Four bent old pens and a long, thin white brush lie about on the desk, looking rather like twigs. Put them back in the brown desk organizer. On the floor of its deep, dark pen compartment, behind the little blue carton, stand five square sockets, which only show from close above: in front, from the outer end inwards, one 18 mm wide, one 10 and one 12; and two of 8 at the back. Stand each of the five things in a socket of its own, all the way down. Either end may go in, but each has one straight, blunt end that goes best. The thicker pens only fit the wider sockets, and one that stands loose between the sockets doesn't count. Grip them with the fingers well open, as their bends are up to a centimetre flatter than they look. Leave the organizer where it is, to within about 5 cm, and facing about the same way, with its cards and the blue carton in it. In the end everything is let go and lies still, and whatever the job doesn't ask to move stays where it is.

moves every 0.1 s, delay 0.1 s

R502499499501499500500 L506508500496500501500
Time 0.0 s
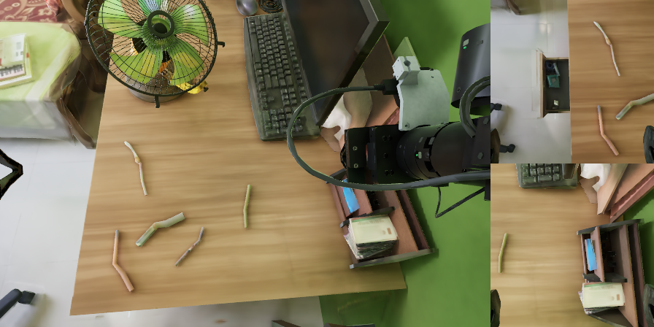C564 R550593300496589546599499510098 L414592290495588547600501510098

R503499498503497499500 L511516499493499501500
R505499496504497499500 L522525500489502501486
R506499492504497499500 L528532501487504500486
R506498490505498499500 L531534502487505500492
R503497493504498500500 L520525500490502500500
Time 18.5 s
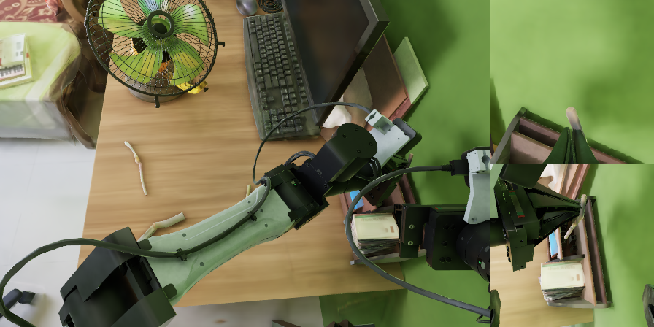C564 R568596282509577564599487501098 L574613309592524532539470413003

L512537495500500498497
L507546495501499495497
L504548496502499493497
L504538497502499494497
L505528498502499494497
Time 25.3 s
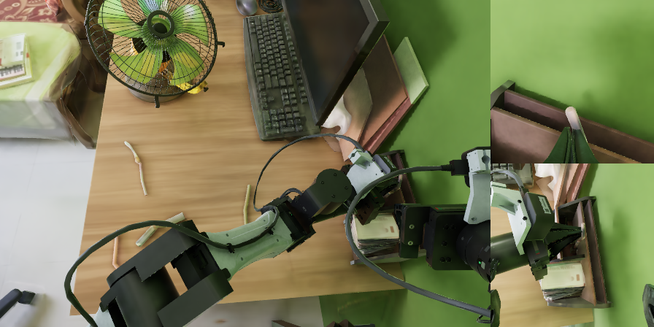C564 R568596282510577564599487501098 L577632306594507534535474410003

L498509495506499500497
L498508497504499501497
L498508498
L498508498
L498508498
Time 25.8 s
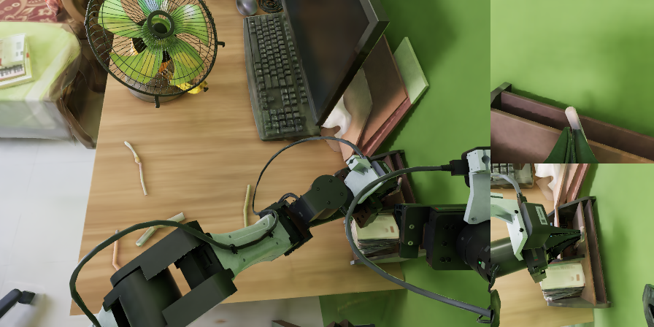C564 R568596282510577564599487501098 L577632305594504534534478408003

L498508498
L498508499
L499507499
L499505500
L500503500
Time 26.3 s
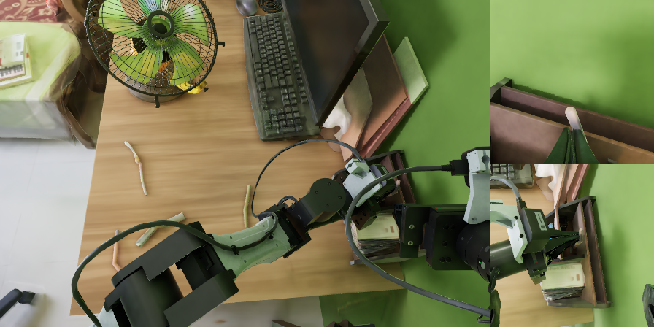C564 R568596282510577564599487501098 L577634305594504535535481408003

L500502500
hold
L500502500
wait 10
L500503500
L500504500
L500504500499500500515
L500503500499500500515
L500502500500500500512
hold
L500497500
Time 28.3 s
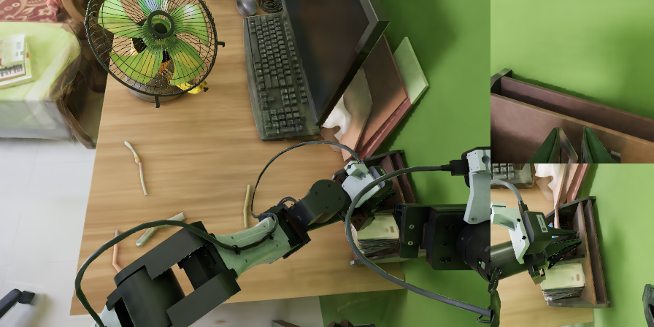C564 R568596282510577564599487501098 L577636305594505535535481408017

L500497500
L500497500
L500497500
L498492499
L496487499
L488480497
L481473495
L475482500494497504500
L473489507490494508500
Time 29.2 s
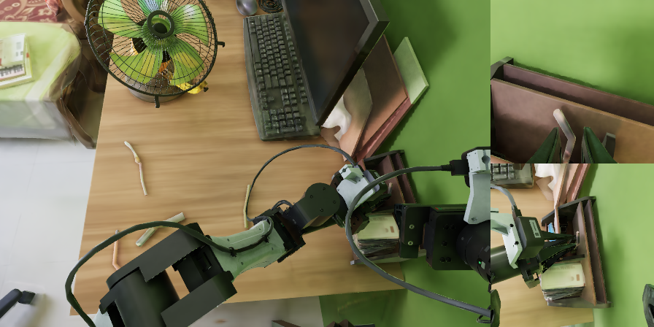C564 R568596282510577564599487501098 L573637302593509535536480409017

L466488514487491509500
L457489519486488510500
L462488517488489508500
L461488517488489508500
L460490515488489508500
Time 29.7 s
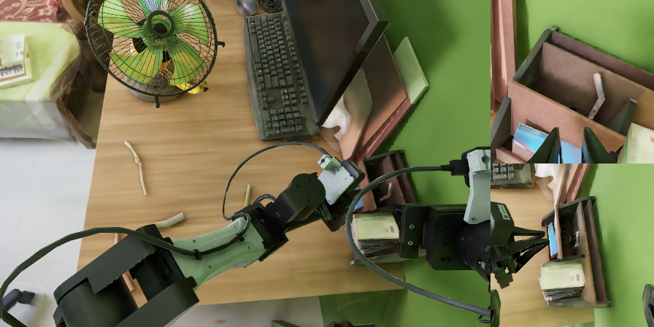C564 R568596282510577564599487501098 L561639306587526542548471417017

L462492512489490508500
L459491514488489508507
L457491514488488508507
L460491512489489507500
L457492512489488507507
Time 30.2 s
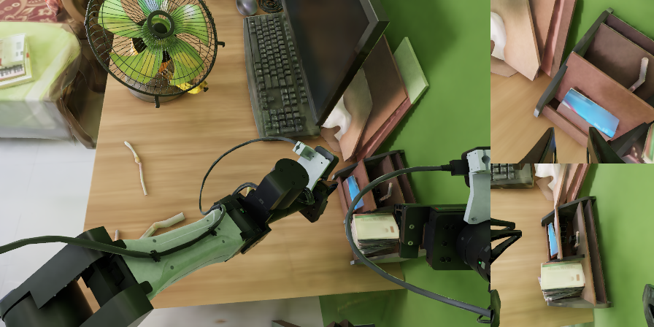C564 R568596282510577564599487501098 L546640310577543547562466429023

L455494511488487508507
L458494509489488507500
L455494510489488507507
L453494509489487507507
L456495508489488507500
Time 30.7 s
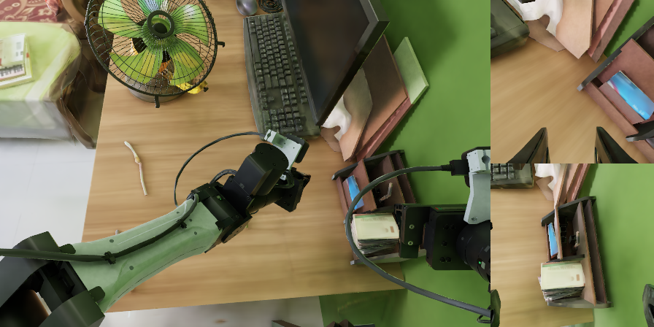C564 R568596282510577564599487501098 L531641314565557550575464444035

L454495508489488507507
L453495507489488508507
L455494506490488507500
L453492506490487507500
L453490507491487507500
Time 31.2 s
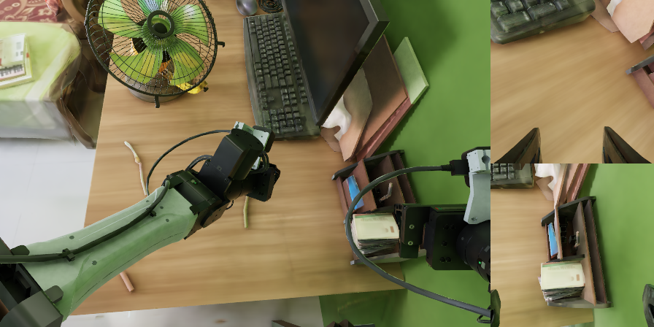C564 R568596282510577564599487501098 L515645317551570550586465462043

L455490507491488506500
L454488508492487506500
L453486508492487506500
L456484507493487505500
L455483507493486505500
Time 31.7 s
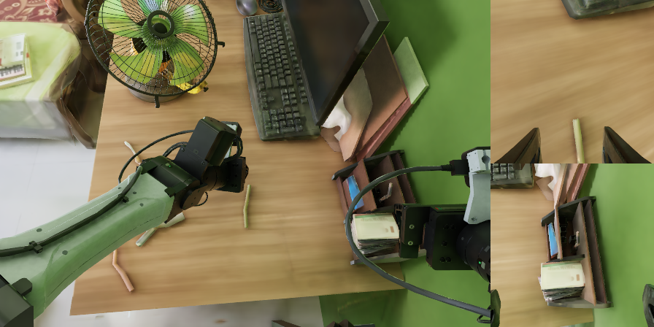C564 R568596282510577564599487501098 L497648319536582546593470480043

L453484507493486505500
L455485506493487505500
L453486506492486506500
L453486505492486506500
L456488505493486506500
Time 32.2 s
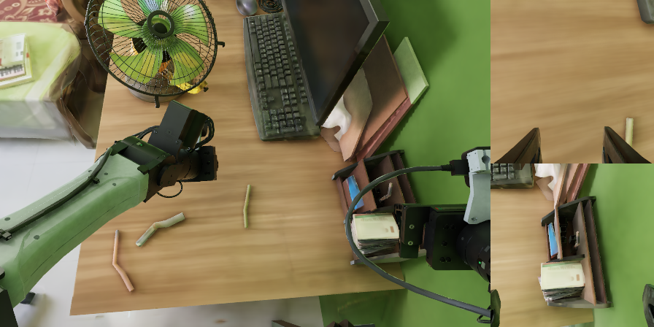C564 R568596282510577564599487501098 L481649321522589541597476499043

L454493504492486506500
L452497503490485507500
L455499503490486507500
L454503503489486507500
L453506501488486508500
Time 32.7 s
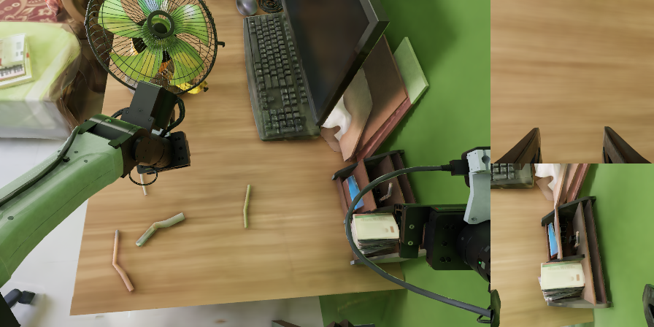C564 R568596282510577564599487501098 L464648325510593535597483518043

L454506501488487508500
L454506503488487508500
L457506503489488507500
L461505502490489507500
L467503500491491506500
